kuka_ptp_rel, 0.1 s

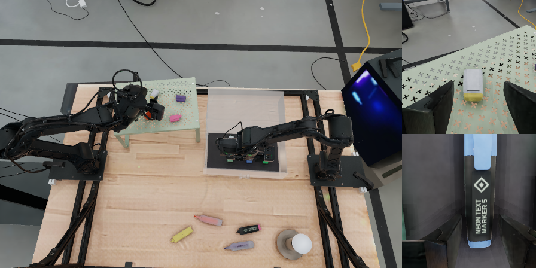R joints -5 108 65 -54 10 88, 57 -173 26, 16 -14 -98, -8 -99 13, 33. L joints 26 65 38 -10 -35 -23, 230 216 190, 81 -33 -49, -39 -92 -2, 45. Camera -292 5 1032, 40 2 -91, 3 -100 -1

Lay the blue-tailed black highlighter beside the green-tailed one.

R: PTP_REL {A1 1.18, A2 -2.53, A3 1.93, A4 -3.13, A5 1.10, A6 -4.78}
R: GRIP(34.3)
L: PTP_REL {A1 1.21, A2 1.21, A3 -1.04, A4 2.75, A5 1.65, A6 1.02}
L: GRIP(45.5)
